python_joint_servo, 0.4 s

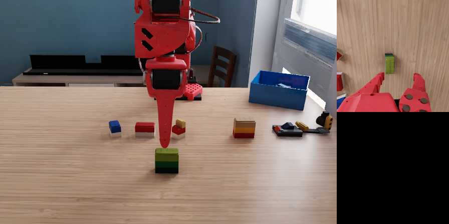R joints 4 44 -56 94 8, 285 -21 62, 13 -1 -99, 99 1 13, 44. Camera 652 -14 245, -92 -1 -40, -1 100 0
arm.servo_j([0.074, 0.767, -0.974, 1.644, 0.135])
arm.gripper.move(0.044)

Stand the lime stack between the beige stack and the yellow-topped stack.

arm.servo_j([0.071, 0.752, -0.899, 1.594, 0.096])
arm.gripper.move(0.039)
